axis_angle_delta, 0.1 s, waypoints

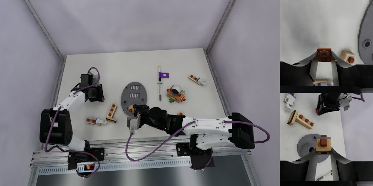R 179 23 195, 50 81 -30, 62 -9 78, 31. L 331 233 61, 49 -22 -84, -10 -98 19, 31. Camera -179 4 974, 50 -2 -86, -6 -100 -1

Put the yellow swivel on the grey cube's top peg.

right position: 0.0 0.0 0.0; rotation: -0.16 0.69 -0.71 0.3; gripper: 0.0
left position: 2.1 2.7 -1.9; rotation: 0.95 -0.29 -0.13 11.2; gripper: 0.0
